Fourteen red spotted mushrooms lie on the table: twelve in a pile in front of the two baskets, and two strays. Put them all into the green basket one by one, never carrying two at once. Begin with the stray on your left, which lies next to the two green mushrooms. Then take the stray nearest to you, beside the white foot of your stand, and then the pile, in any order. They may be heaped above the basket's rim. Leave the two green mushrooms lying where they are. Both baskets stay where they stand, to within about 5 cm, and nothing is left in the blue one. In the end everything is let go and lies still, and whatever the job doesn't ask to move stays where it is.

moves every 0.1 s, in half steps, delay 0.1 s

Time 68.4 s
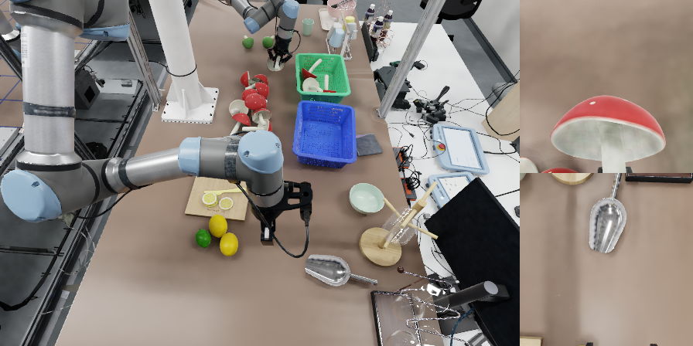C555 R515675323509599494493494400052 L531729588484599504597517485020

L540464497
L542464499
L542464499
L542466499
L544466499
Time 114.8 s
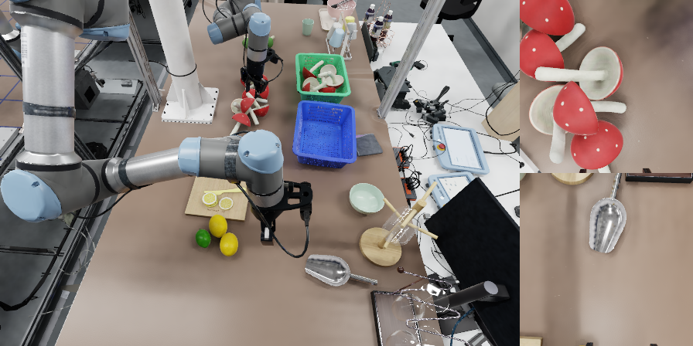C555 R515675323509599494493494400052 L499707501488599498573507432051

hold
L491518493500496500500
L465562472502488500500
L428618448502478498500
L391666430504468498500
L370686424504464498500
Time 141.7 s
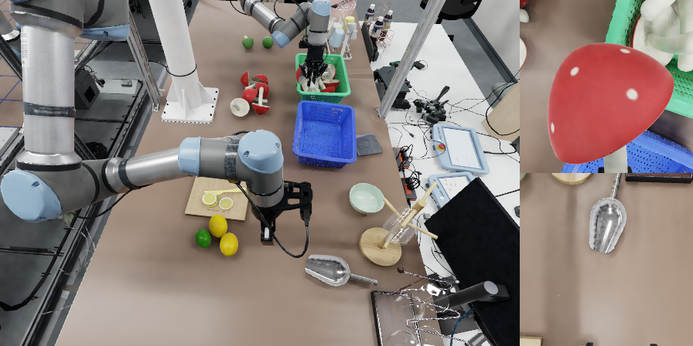C555 R515675323509599494493494400052 L569706520499594467597510524020

L597394593467520474490
L571414576473516479490
L546442553484510486490
L526464533491506491490
L514480518496504496490
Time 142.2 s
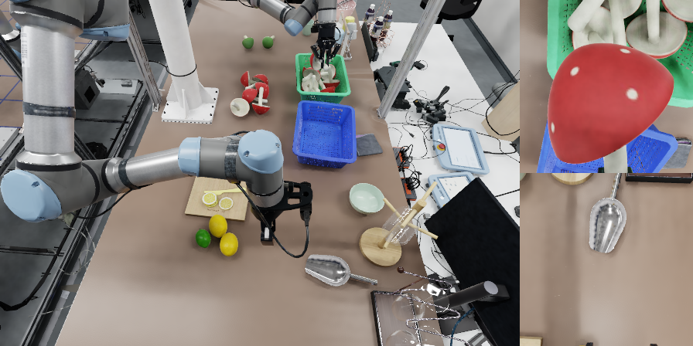C555 R515675323509599494493494400052 L582692532506588452599501514020

L507490509
L505494506
L502496504
L502498504
hold
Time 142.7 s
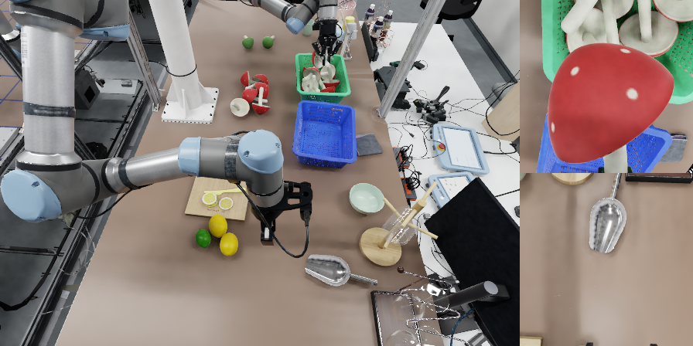C555 R515675323509599494493494400052 L583690533506587451599501513020

hold
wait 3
L506510501
L515518504
L521528508
L527532509
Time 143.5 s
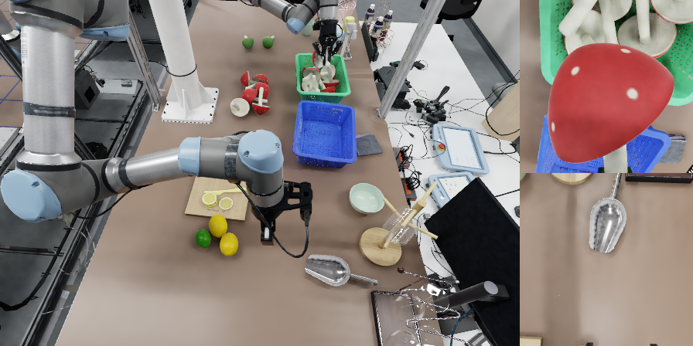C555 R515675323509599494493494400052 L584691534506587451599501513020

L527534509
L527534507
L527536507
L527536507
L525538507
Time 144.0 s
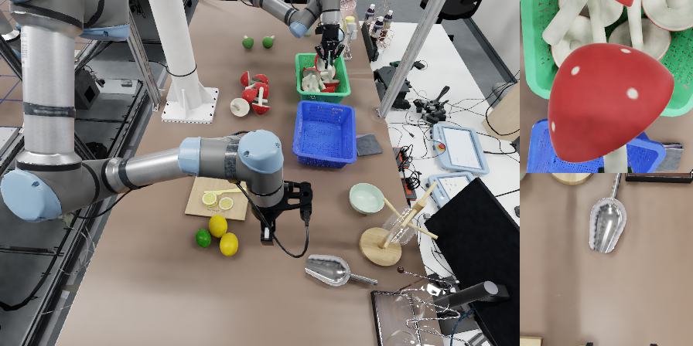C555 R515675323509599494493494400052 L588697536506587451599501513020

L523538505
L523540505
L521540506
L519542504
L516544502
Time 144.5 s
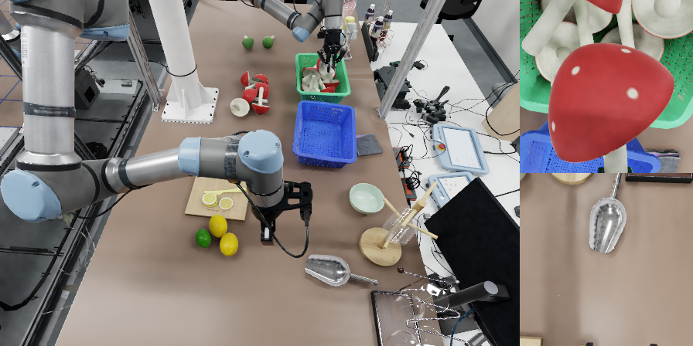C555 R515675323509599494493494400052 L592703538506587451599501513020

L514546500
L512546499
L512546499
L510548499
L508548497
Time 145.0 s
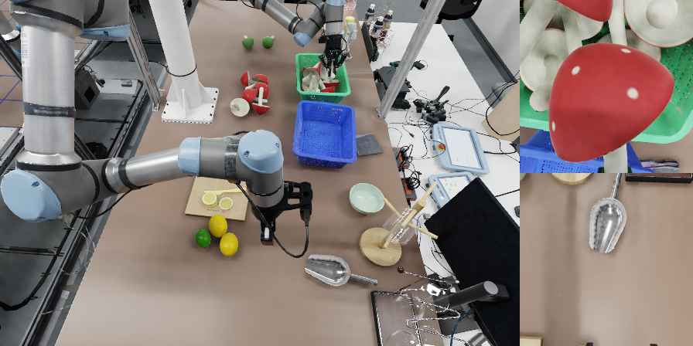C555 R515675323509599494493494400052 L595709539506587451599500513020

L506548497
L506548497
L504548496
L502548496
L501540494
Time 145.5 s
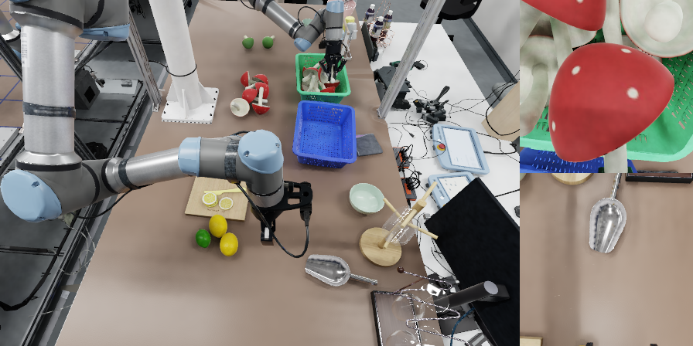C555 R515675323509599494493494400052 L596717539506587451599500513020

L499538494
L499536494
L497536494
L497534494
L497532494
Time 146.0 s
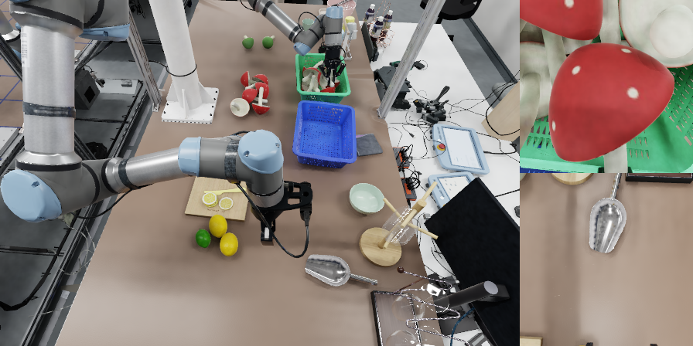C555 R515675323509599494493494400052 L597723540506587451599500513020

L497530492
L497520492500500500532
L497512492500500500532
L497506492500500500532
L495502493498500500532
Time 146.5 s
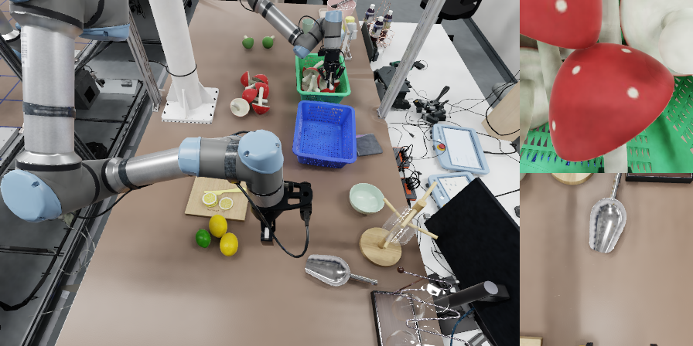C555 R515675323509599494493494400052 L597726540506587451599500513021

L496492496498500500528
L496482498498500500513
L492470503
L491462507
L491458511
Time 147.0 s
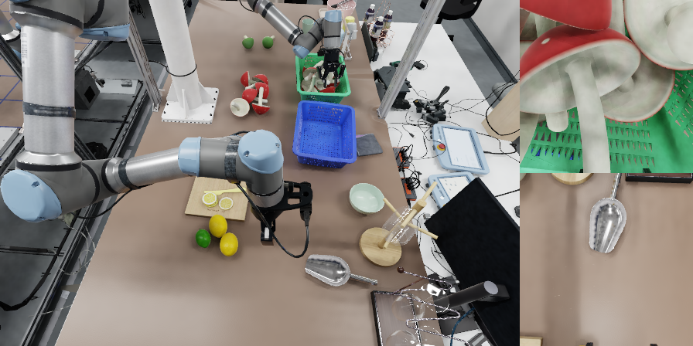C555 R515675323509599494493494400052 L596725539506587450599501513051

L491454513
L485456512
L479456510
L475458509
L473460507
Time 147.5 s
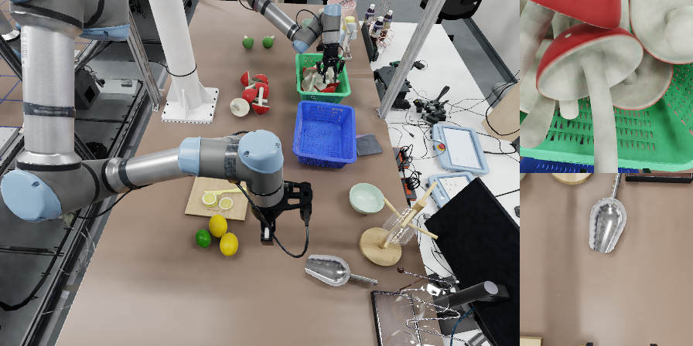C555 R515675323509599494493494400052 L594719540506586450599501513051

L471462507
L468464506
L466464506
L464466504
L464466502
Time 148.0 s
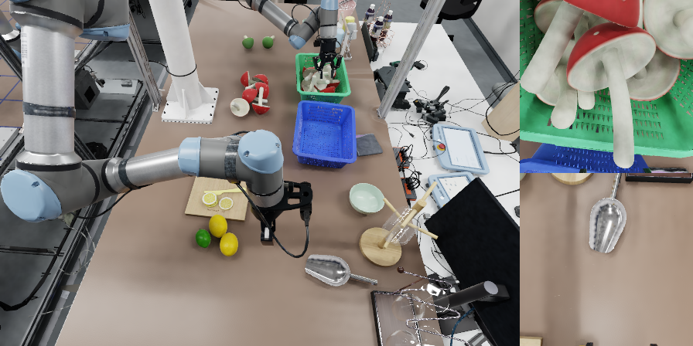C555 R515675323509599494493494400052 L589713540506586450599501513051

L462468502
L460470501
L460472501
L458472501
L458472501
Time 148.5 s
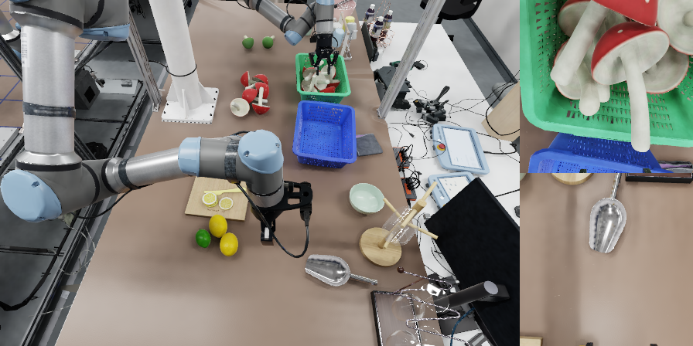C555 R515675323509599494493494400052 L584708540506586450599500513051

L458472501
L458472501
L458472499
L458472499
L458474499
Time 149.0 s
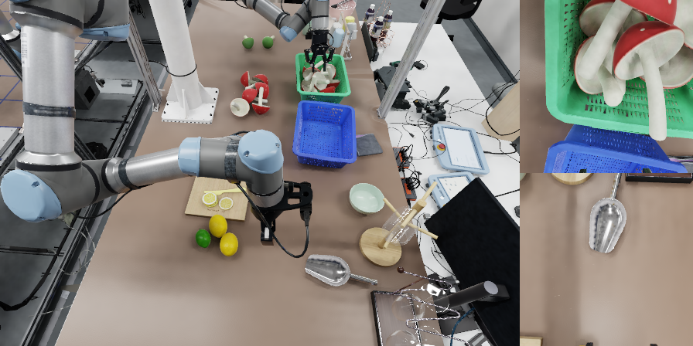C555 R515675323509599494493494400052 L578704540506586450599500513051

L458474499
L458474501
L458474501
L468480502
L478486501
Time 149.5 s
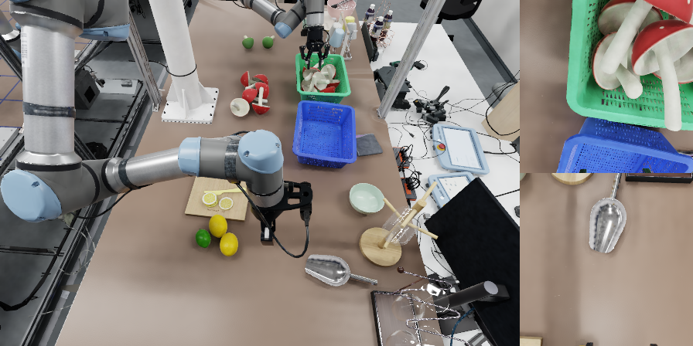C555 R515675323509599494493494400052 L571700539506586450599500513051

L486492502
L492498501
L496500502
hold
hold
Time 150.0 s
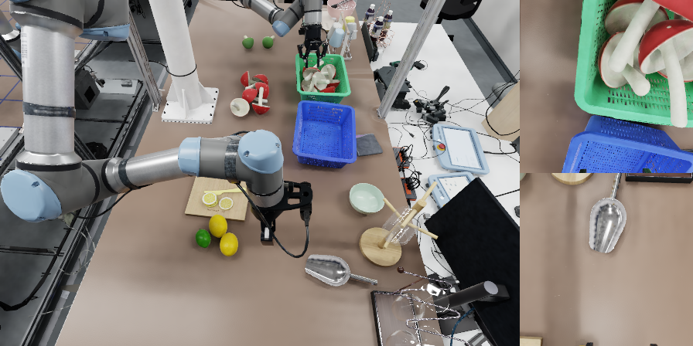C555 R515675323509599494493494400052 L569698539506587450599501513051

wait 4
L490510497502500502500
L460538488509500511500
L415574480521500524500
L364614471533500539500
L311640465542500550500
L271652466549500557500
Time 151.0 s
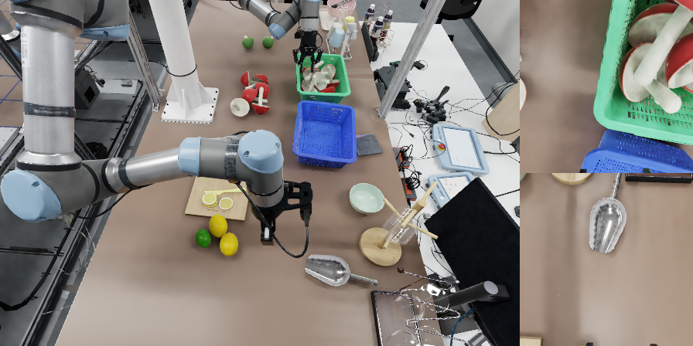C555 R515675323509599494493494400052 L561707538499590457599508514051

L310618476540500546500
L297610483542502548500
L300596491540502546500
L304584496539502542500
L337564499532502535500
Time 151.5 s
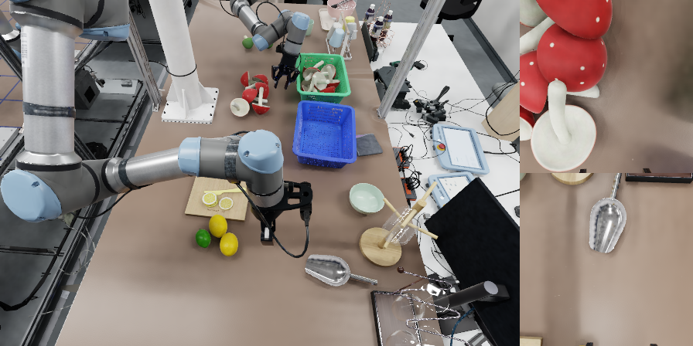C555 R515675323509599494493494400052 L530726535474594478594530519051

L385540499523502524500
L431522498514502515500
L463508496507502507500
L483502496
L492500497
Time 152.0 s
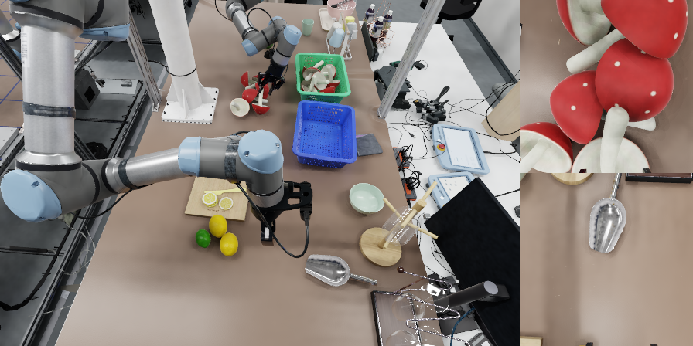C555 R515675323509599494493494400052 L514733535463592489590539522051

L498498496
hold
hold
hold
hold
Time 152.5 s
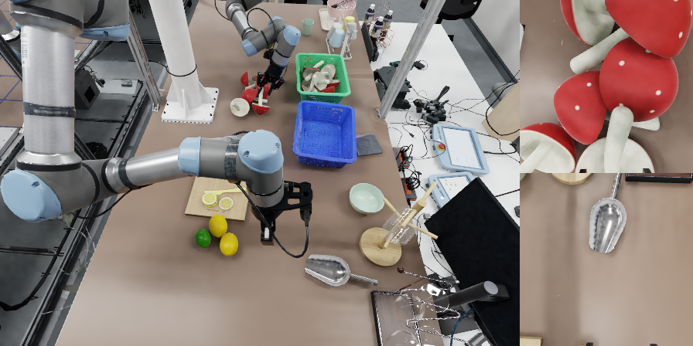C555 R515675323509599494493494400052 L513732535462592490590539522051

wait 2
L496512500
L492524499
L488534497
L484542498
L484544498
L484542500500498500500
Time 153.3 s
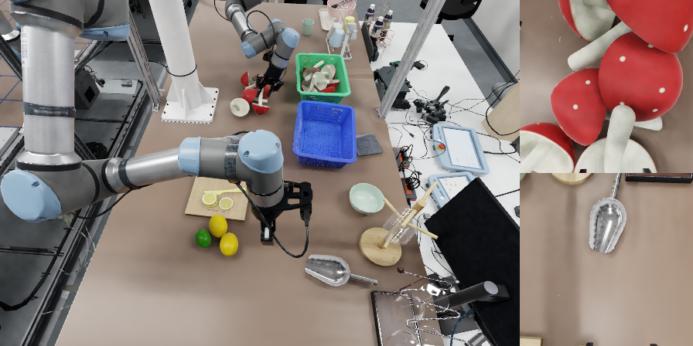C555 R515675323509599494493494400052 L512735534463592489590539521051

L484540500
L484538500
L486534500
L488530501
L492522501500498500460
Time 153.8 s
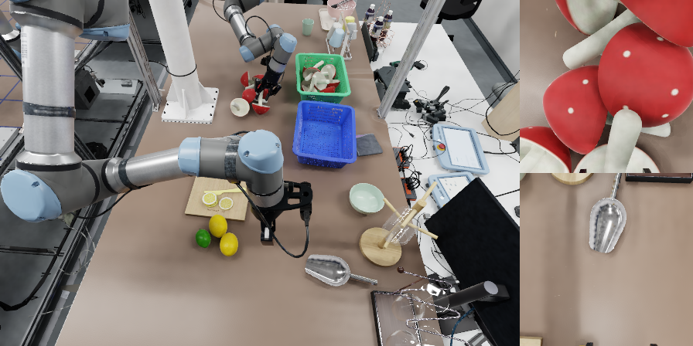C555 R515675323509599494493494400052 L510741533463592489590539522051

L494516503502498500460
L496512502502500500460
L496508502
L496508502500500500460
L496506502500500500473
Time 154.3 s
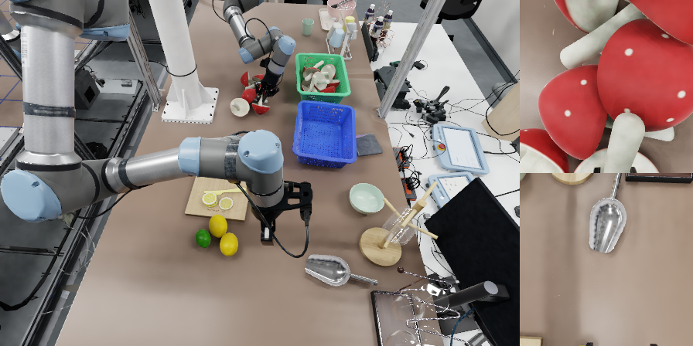C555 R515675323509599494493494400052 L509743533463592489589539522023

L498496500500500500481
L498490502500500500481
L500478504500500500481
L500466504
L502458504
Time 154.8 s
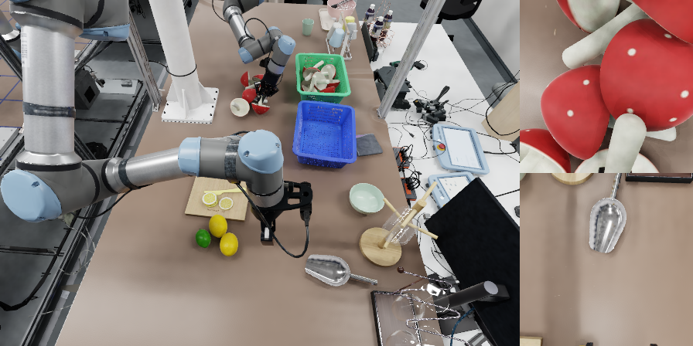C555 R515675323509599494493494400052 L508742533463592489590539522019

L502462504
L505460506
L505458506
L507454507
L507460505
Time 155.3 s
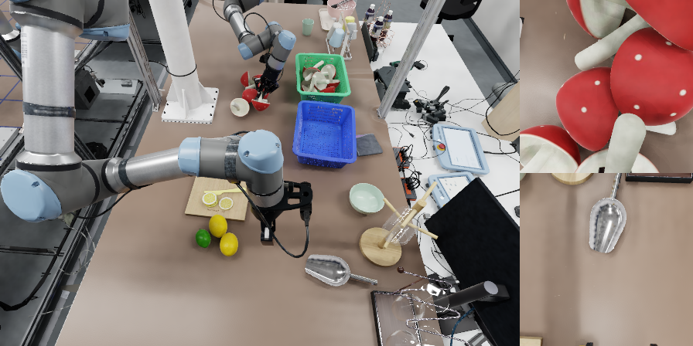C555 R515675323509599494493494400052 L508736533463592489590539522018

L509460507
L509458509
L511456511
L511462511
L514462513
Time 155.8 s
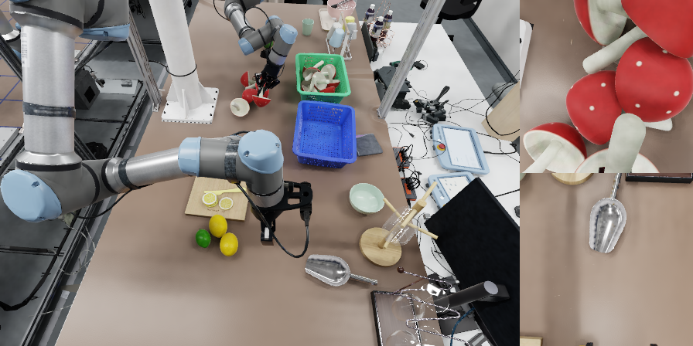C555 R515675323509599494493494400052 L509730534463592489590539522018

L514460515
L516458516
L514464515
L516464516
L518464518
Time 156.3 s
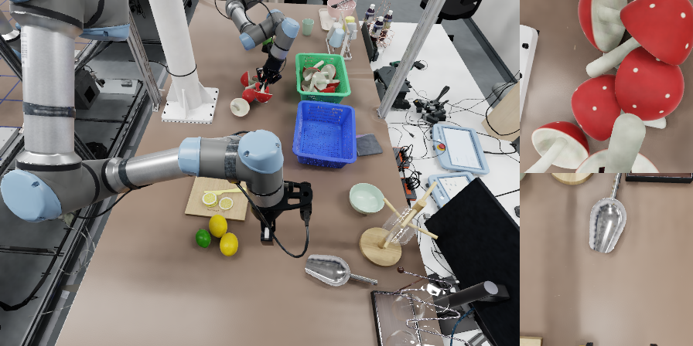C555 R515675323509599494493494400052 L511725536463592489590539522018

L520464520
L518468518
L514476515
L509486511
L507492507
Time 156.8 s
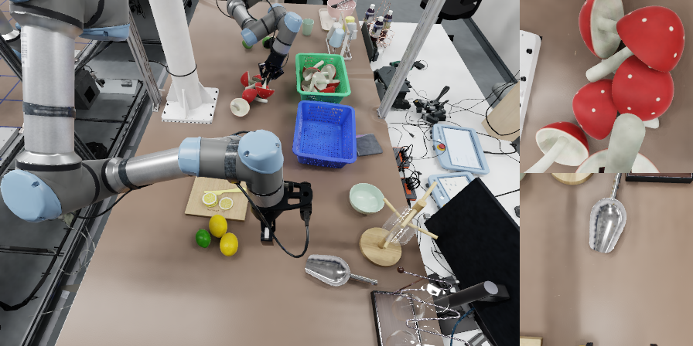C555 R515675323509599494493494400052 L513720538463592489590539522018

L505496506
L504496504
L502498504
L502498504
hold
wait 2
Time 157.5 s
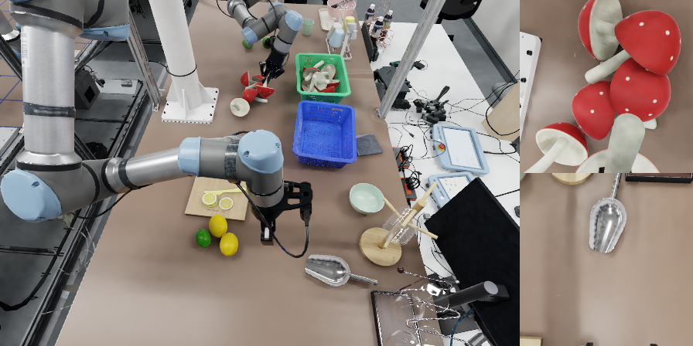C555 R515675323509599494493494400052 L514719539463592489590539522018

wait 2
L504500502
L522498514498506496490
L546496531497514490490
L574494552494526483490
L603490575491536477490
L628484596491546471490
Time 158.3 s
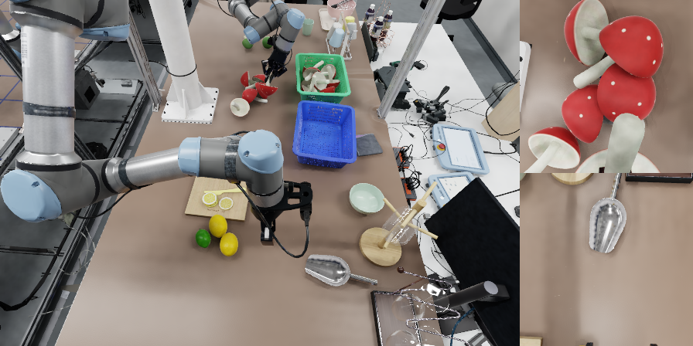C555 R515675323509599494493494400052 L519719542465593490592536517018

L648478616490552467490
L660470633492558465490
L666464646494564462490
L667458652498566462490
L661454655500566464490
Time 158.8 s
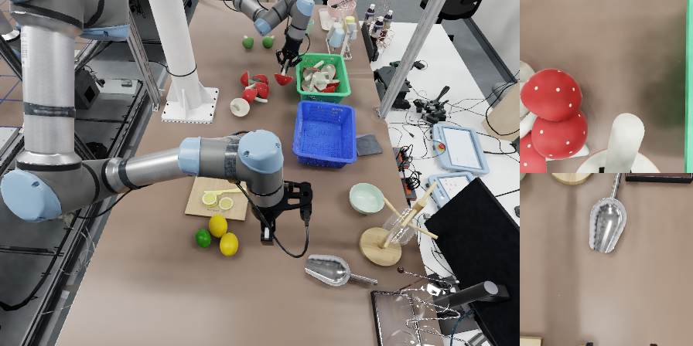C555 R515675323509599494493494400052 L541715559479597493597520489018

L650450652502564466490
L633450644505558469490
L616454630505552473490
L593460608506542479490
L568470581506532485490
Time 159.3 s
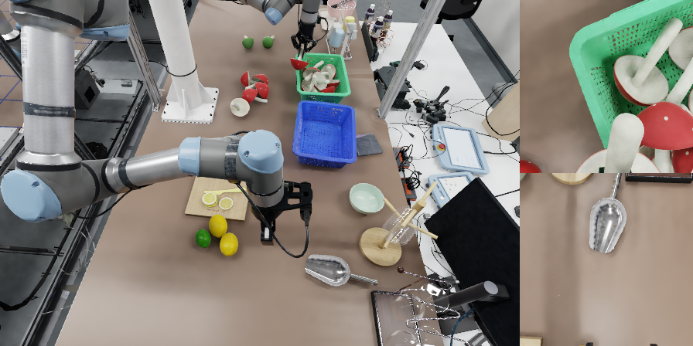C555 R515675323509599494493494400052 L562709581494600498591504459018

L542480553505520489490
L526488531503512494490
L512494517502506498490
L507498507
L502498504
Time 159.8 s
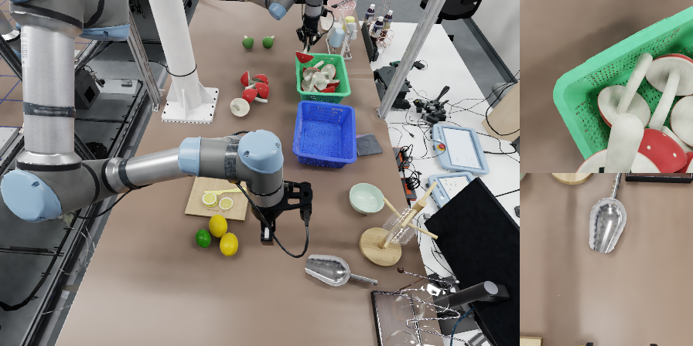C555 R515675323509599494493494400052 L569705589500600500586500449018

hold
hold
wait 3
L509506507500508500490
L516510514500516498490
L525512521500522498490
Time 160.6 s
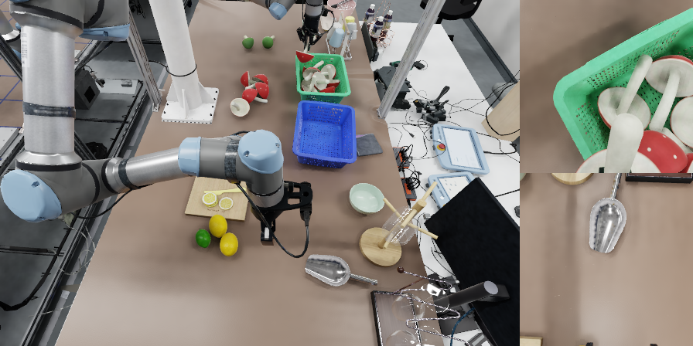C555 R515675323509599494493494400052 L569706590499600500585501448018

L527516527500528498490
L530518531500530500490
L532520533500530500490
L532520533500532500490
L532520533500532500490
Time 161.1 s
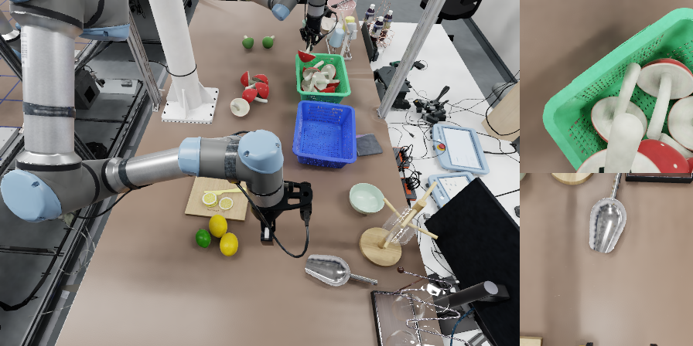C555 R515675323509599494493494400052 L573708594500600500577500437018

L532522533500532500490
L530524533500532500490
L530526533500532500490
L530526531500532500490
L528530529500526500490
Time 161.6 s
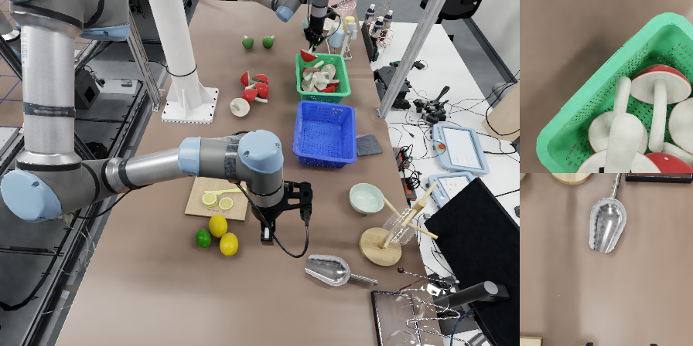C555 R515675323509599494493494400052 L578711598500600500566500425018

L525532527500520500490
L525534527500516500490
L523536526500512500490
L521540522500508500490
L516542518
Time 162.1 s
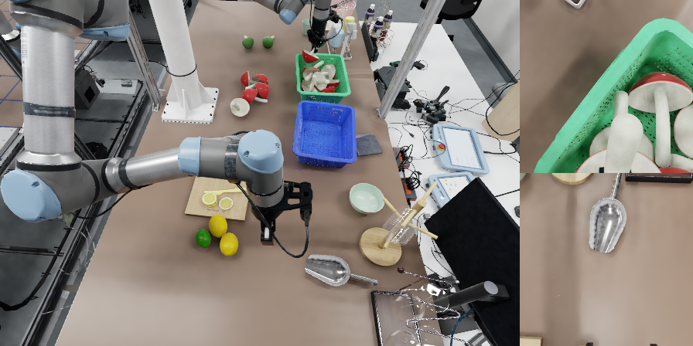C555 R515675323509599494493494400052 L582716602500600500557500418018

L514546515
L509542511
L505542506
L500540504
L498536502
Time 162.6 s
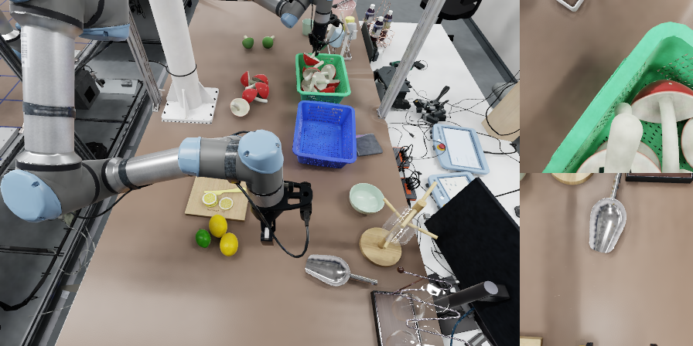C555 R515675323509599494493494400052 L584722605500600500556500417018

L498532500
L498522500500500500534
L498514498500500500534
L498508498500500500534
L498504498500500500534
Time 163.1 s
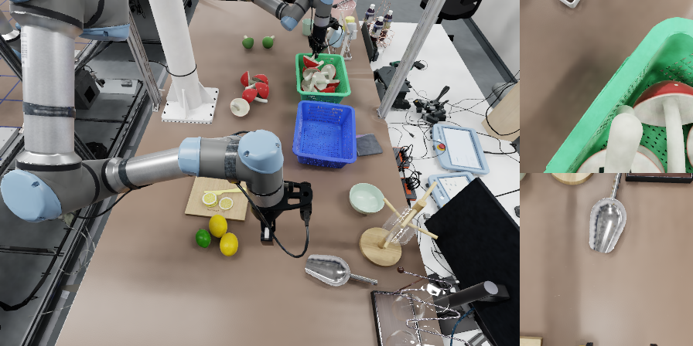C555 R515675323509599494493494400052 L584725605500600500556500417020

L498494498500500500529
L498486498500500500514
L496474496
L493462495
L491454493
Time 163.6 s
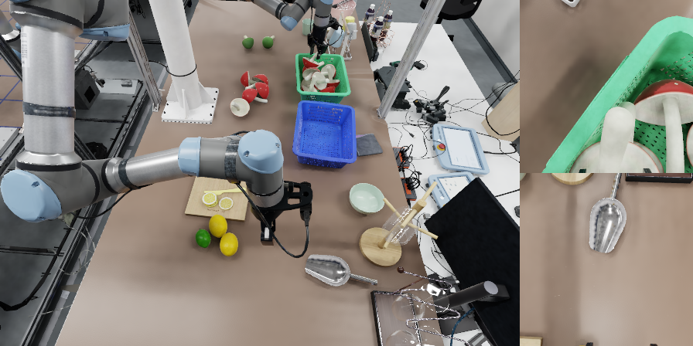C555 R515675323509599494493494400052 L584724604500600500556500417052

L491452493
L486454487
L482456484
L480458480
L477460478
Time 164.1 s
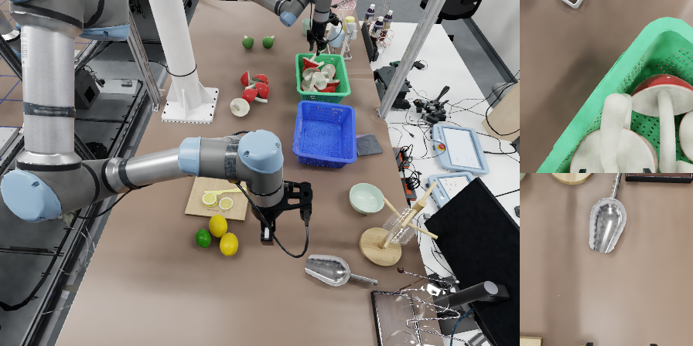C555 R515675323509599494493494400052 L582718603500600500556500417052

L475462477
L473464473
L471466471
L470468469
L470468469
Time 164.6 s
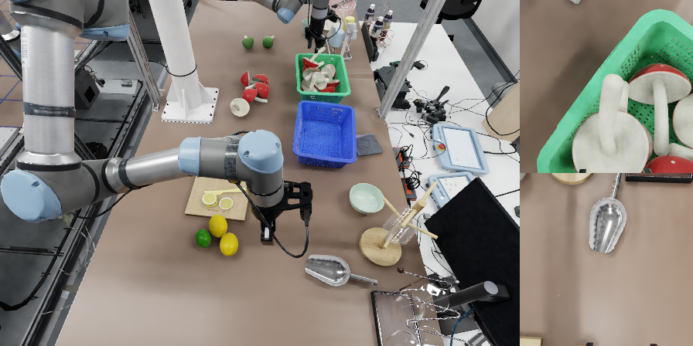C555 R515675323509599494493494400052 L578713600500600500556500417052

L470470467
L468470467
L471472471
L477478476
L486484483
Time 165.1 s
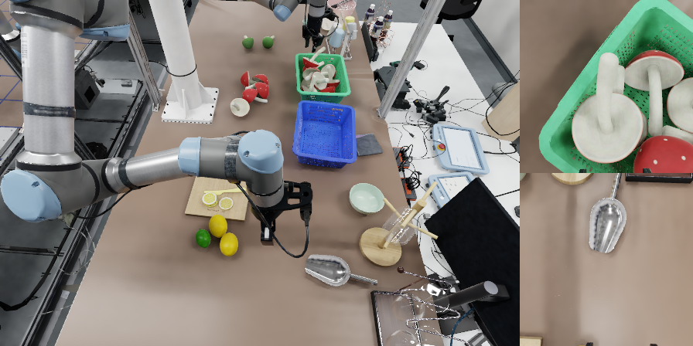C555 R515675323509599494493494400052 L574709596500600500556500417052

L493490489
L495494493
L497494494
L498496496
L500496496
hold
